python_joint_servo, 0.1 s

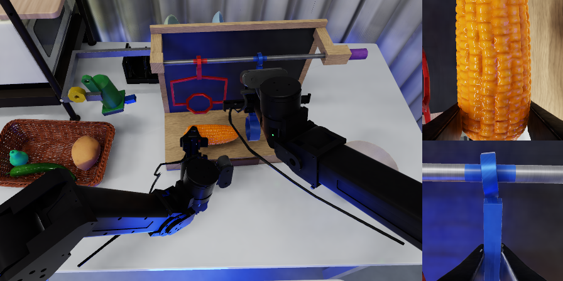R joints 31 87 62 6 25 8, 440 -129 243, 95 7 -31, 8 -100 0, 11. L joints -53 113 53 44 -52 80, 389 14 115, 98 0 -19, -19 4 -98, 46. Camera -4 -4 699, 55 -4 -84, -3 -100 3
right.servo_j([0.539, 1.514, 1.085, 0.098, 0.436, 0.139])
right.gripper.move(0.011)
left.servo_j([-0.920, 1.973, 0.932, 0.770, -0.912, 1.398])
left.gripper.move(0.046)

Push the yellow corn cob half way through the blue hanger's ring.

right.gripper.move(0.000)
left.servo_j([-0.917, 1.987, 0.964, 0.771, -0.900, 1.387])
left.gripper.move(0.034)
